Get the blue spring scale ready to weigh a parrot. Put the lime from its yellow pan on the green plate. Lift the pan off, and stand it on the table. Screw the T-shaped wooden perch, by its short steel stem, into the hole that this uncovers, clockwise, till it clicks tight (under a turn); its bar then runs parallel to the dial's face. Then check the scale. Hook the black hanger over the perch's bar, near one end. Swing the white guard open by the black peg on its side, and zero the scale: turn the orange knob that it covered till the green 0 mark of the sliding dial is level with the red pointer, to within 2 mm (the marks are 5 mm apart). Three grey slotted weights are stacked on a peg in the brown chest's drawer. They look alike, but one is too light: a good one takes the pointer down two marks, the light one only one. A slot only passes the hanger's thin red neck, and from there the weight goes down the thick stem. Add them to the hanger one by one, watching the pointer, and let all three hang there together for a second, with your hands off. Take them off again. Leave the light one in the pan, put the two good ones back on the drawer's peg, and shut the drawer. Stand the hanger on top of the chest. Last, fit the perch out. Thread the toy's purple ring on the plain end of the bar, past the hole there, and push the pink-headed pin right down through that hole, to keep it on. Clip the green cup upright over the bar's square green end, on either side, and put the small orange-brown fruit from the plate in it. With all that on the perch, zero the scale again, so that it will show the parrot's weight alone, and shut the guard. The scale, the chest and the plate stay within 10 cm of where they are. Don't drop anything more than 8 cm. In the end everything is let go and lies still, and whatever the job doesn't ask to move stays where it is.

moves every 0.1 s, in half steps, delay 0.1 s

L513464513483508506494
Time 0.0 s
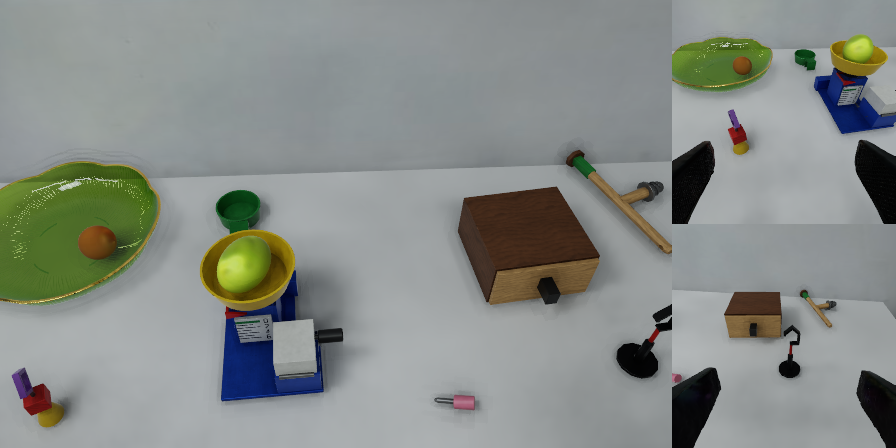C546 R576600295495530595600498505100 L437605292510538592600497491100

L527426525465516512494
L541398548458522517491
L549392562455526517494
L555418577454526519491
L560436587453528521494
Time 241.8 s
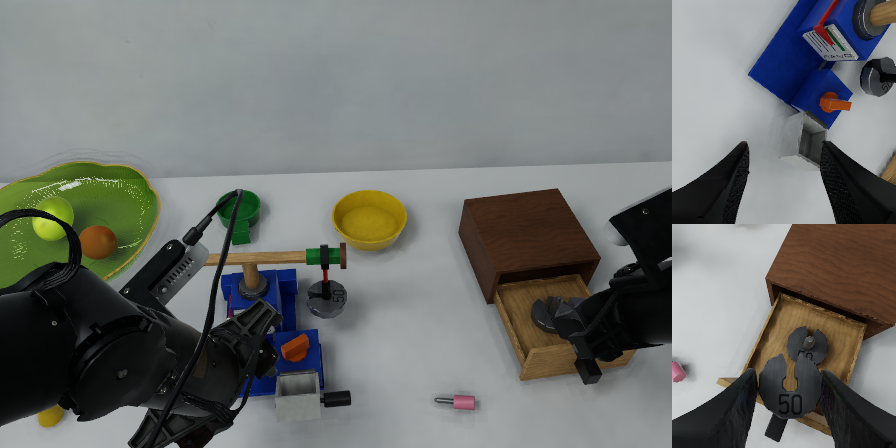C546 R555618331473582550588500548044 L477616310520592535567461563049

R503500507
R503500507
R503500507
R503500507
R503498507
R503500507
R503500507
R503498507
R503500507
R503500507
R503500507
R503500507
R503500507
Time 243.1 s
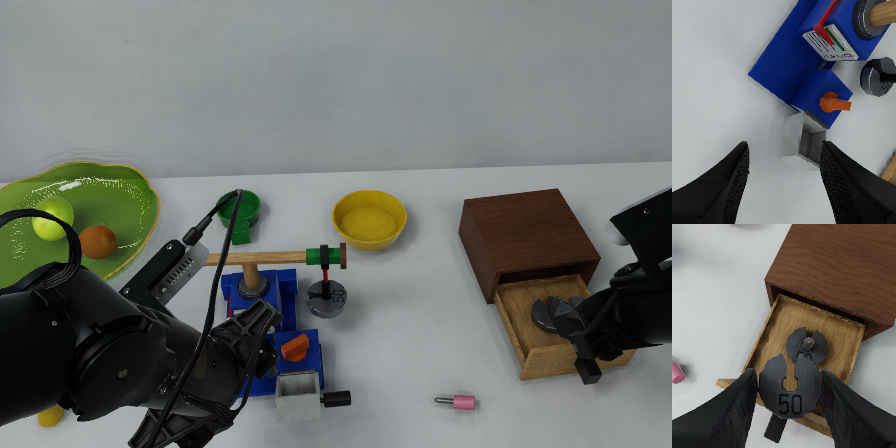C546 R555618331473582551588500548044 L477616310520592535567461563049

R501500505
hold
hold
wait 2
R497504517
R496506530
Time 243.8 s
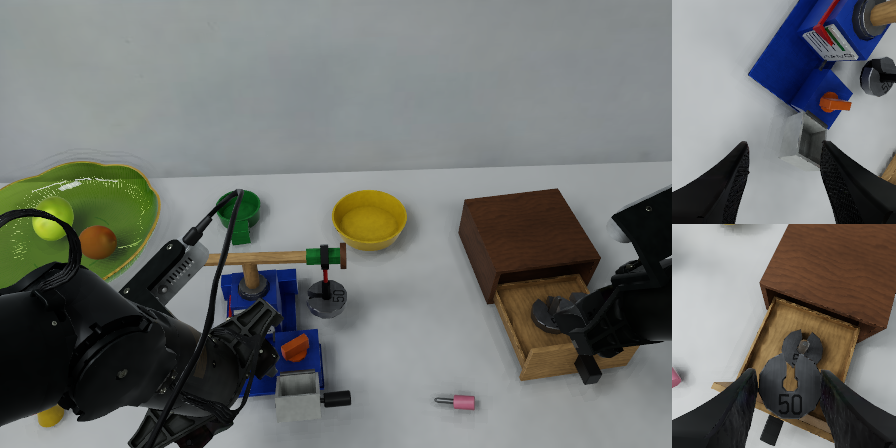C546 R556618332474581552588499547044 L477616310520592535567461563049

R496504530
R495500532
R495500532
R495502532
R495500527
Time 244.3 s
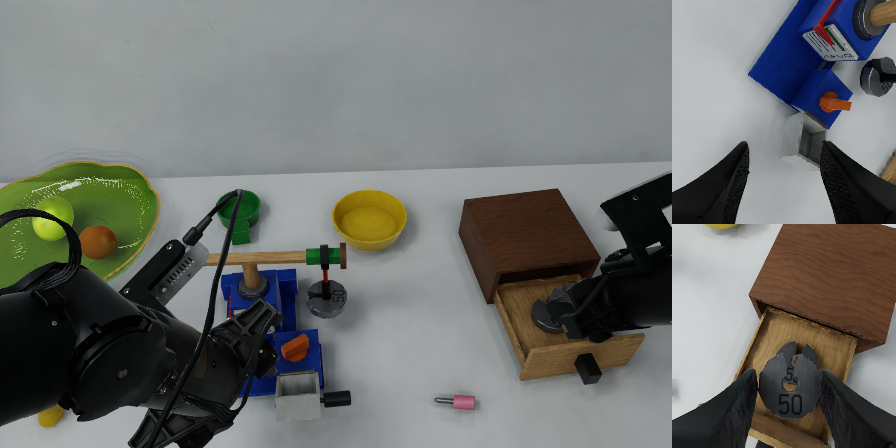C546 R555619337474582551589499546044 L477616310520592535567461563049

R497500521
R495504516
R496508514
R496512514
R495508513
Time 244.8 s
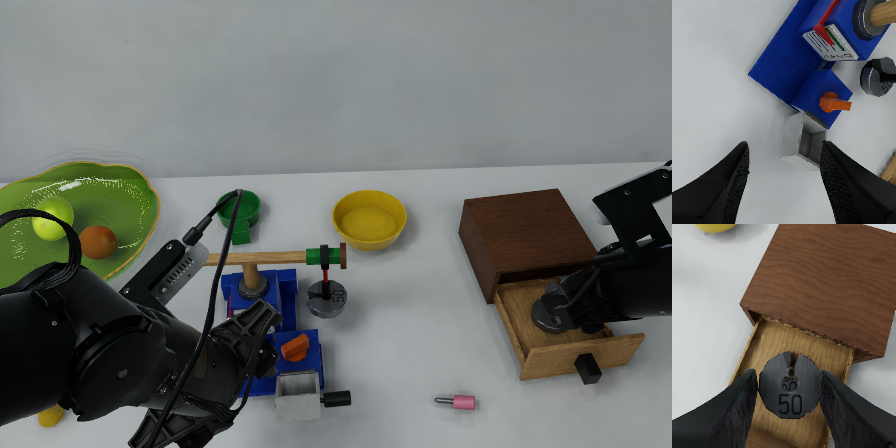C546 R555621340474582551589499546044 L477616310520592535567461563049

R494504510
R495500509
R496498507
R494498506
R494498506
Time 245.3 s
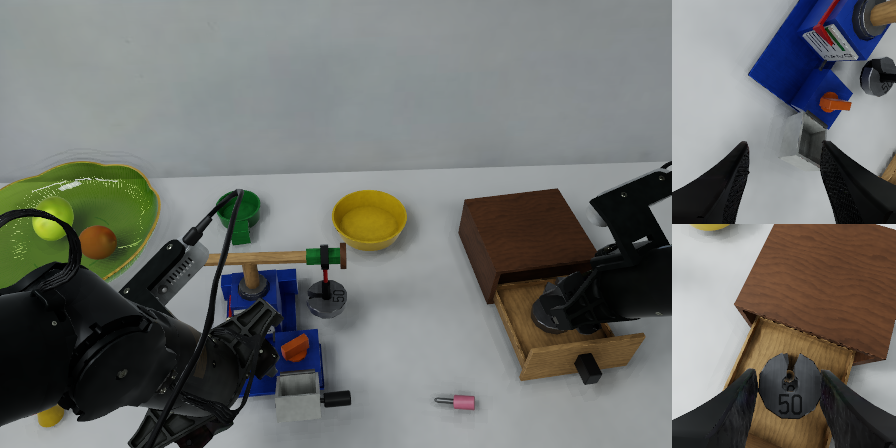C546 R555622340474582551589499546044 L477616310520592535567461563049

R494498506
R496498507
R497498505
R495498504
R494496506
R494496506
R494496506
R495498504
R495498504
R495498504
R495498504
R495498504
R495498504
R495498504
R495498504
R496498502
R498498503
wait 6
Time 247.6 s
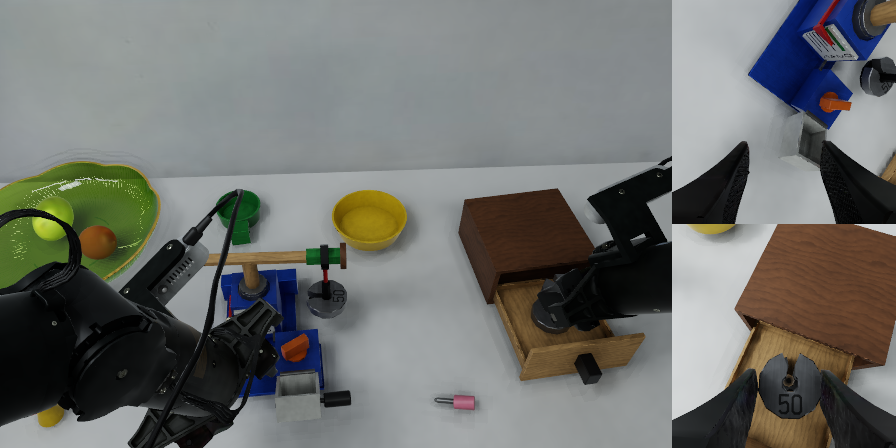C546 R555621341474581552589499546044 L477616310520592535567461563049

R498504499
R496508500
R497512501
R500514500
R503514499
R504516498
